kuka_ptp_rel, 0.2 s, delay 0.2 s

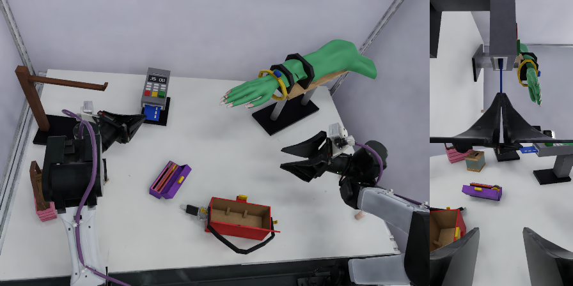R joints -6 79 31 51 -77 5, 300 -167 205, 31 95 3, 95 -31 -1, 50. L joints 5 124 51 73 38 -91, 491 221 123, 84 -54 0, 0 0 100, 2. Camera -118 200 859, 56 -21 -80, -11 -98 18

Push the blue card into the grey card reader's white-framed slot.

R: GRIP(49.9)
L: PTP_REL {A1 -0.12, A2 0.66, A3 1.39, A4 -0.73, A5 -0.17, A6 -0.01}
L: GRIP(0.0)
